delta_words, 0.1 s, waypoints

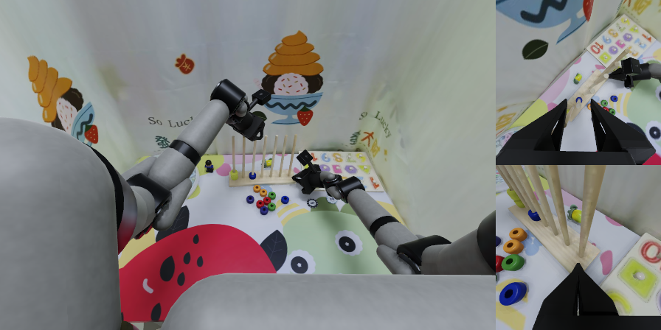R 177 651 551, -57 60 56, 70 0 72, 0. L 24 454 576, 41 82 40, 70 0 -71, 39. Base. Camera 674, 0 72 69, 100 0 0

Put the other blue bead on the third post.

R down 2 near 2 tipnear 1 L up 20 near 10 tipaway 0 open 1 B500500500
